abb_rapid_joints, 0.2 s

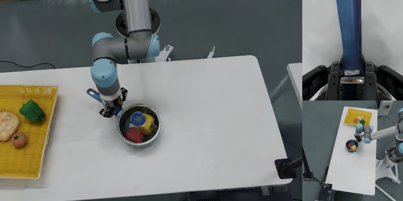R joints 124 -109 -107 -56 90 134, 535 192 73, -1 -1 -100, -98 18 1, 35. Camera 841 521 1020, -39 -21 -90, -44 90 -2
MoveAbsJ [123.5,-108.6,-106.7,-55.6,89.6,134.3], vmax, fine, tool0;
g_MoveTo 35.3;

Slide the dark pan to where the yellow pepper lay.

MoveAbsJ [125.7,-106.8,-108.8,-54.9,89.8,136.5], vmax, fine, tool0;
g_MoveTo 0.1;
